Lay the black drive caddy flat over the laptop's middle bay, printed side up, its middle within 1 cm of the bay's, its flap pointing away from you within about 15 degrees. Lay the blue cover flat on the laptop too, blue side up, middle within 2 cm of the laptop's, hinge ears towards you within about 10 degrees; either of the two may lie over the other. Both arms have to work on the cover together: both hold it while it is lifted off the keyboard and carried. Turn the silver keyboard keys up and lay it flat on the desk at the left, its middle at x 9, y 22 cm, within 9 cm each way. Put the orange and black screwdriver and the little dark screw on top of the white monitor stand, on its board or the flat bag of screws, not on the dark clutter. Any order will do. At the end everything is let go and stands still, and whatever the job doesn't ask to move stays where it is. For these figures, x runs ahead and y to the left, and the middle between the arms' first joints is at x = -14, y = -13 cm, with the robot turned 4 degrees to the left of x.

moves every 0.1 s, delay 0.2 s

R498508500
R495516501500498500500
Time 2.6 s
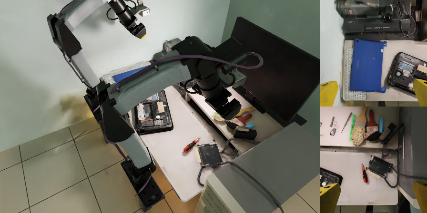C547 R546625371540590519548497412094 L474621483544584533559501419095

R491528501501497499488
R490531503502496497488
R490532505503494495493
R492531508503493493489
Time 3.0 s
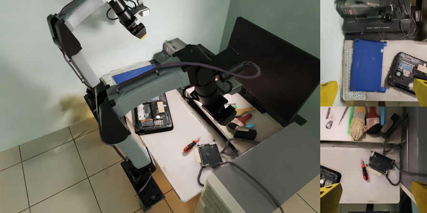C547 R543633370536592517548498412087 L474621483544584533559501419095

R494532509504493493489
R494533510504493493494
R498521509504494494500
R498521510504494494490
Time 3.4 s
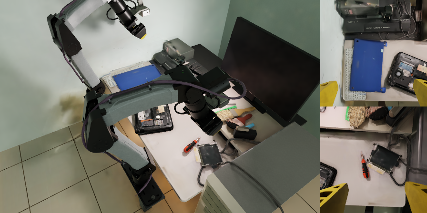C547 R537647369535592519552498414073 L474621483544584533559501419095

R498524510505493493490
R493533509504493494493
R495524508504494495500
R497522510504494494489
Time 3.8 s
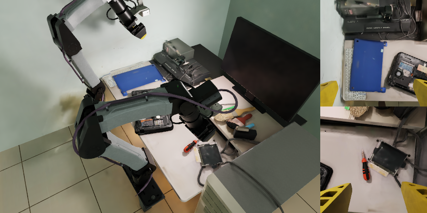C547 R534658370536591521555498416064 L474621483544584533559501419095

R497524510504493494490
R493532509504493495494
R495525508504494496500
R498519509504494495492
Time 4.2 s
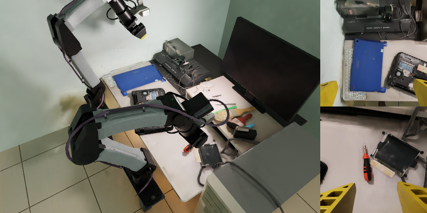C547 R531669370536590523558498419053 L474621483544584533559501419095

R500514510504494494492
R499514509504494495495
R499512508504495496500
R500508508504496496500
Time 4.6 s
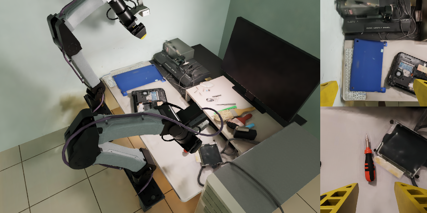C547 R528679371536590525561498421046 L474621483544584533559501419095

R501505508503496496500
R501502507503496496500
R501502507503497497500
R500503506503497497500
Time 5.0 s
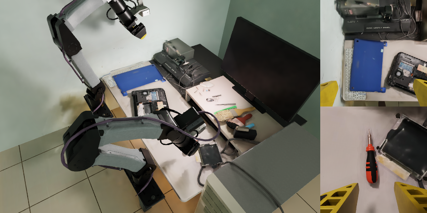C547 R527683371536589527563498422046 L474621483544584533559501419095

R499504506503497498500
R498505505502497498500
R499502506502497498500
R500500506502497498500
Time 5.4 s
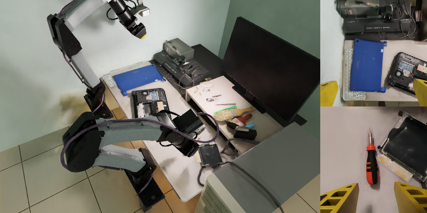C547 R526685372537589527563498422046 L474621483544584533559501419095

R501498505502498498500
R501497504502498498500
R500498504502498498500
R500498504502498499500
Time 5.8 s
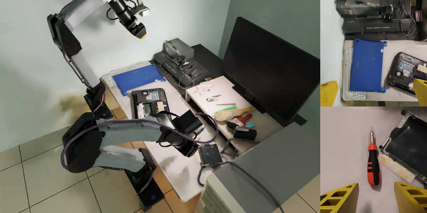C547 R526686372537588528564498423046 L474621483544584533559501419095

R500498503
R500499503
hold
hold
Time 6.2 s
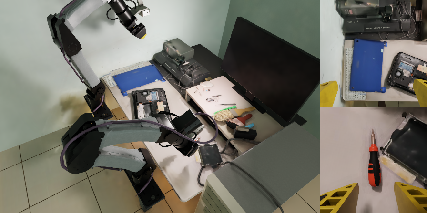C547 R526685373538588530565498424046 L474621483544584533559501419095

hold
hold
hold
R501503500
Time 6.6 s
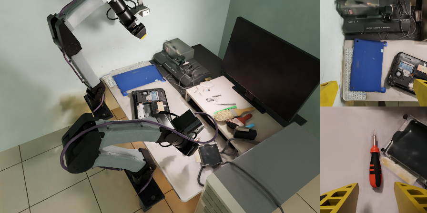C547 R526685373538587531565498424046 L474621483544584533559501419095

R502506501
R503513503500500500494
R504518505500500500494
R504516505
R506512505
R507508504501502497500
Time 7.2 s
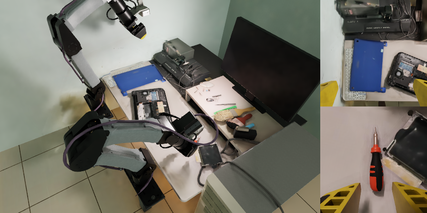C547 R526690374536588530566499425040 L474621483544584533559501419095

R508506504501502497500
R507508502501503498500
R506508501500503499495
R506508501500503499495
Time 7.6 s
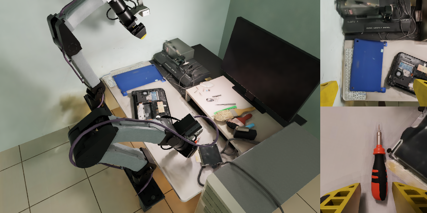C547 R527693376536588531568499426040 L474621483544584533559501419095

R505506500500503499500
R505504500500503499500
R504503499500503499500
R503502499499503499475
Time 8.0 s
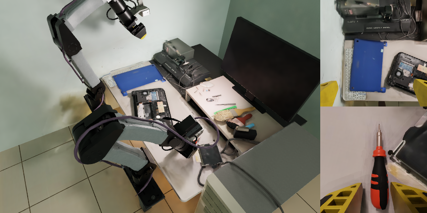C547 R528695376536588532568499426036 L474621483544584533559501419095

R502502498499503500475
R501502498499503500485
R501503497499503501489
R501502497499503500489
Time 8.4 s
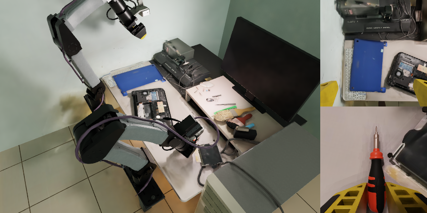C547 R528696377537587532568498426022 L474621483544584533559501419095

R501502497499503500489
R500502497
R501502498
R500502498
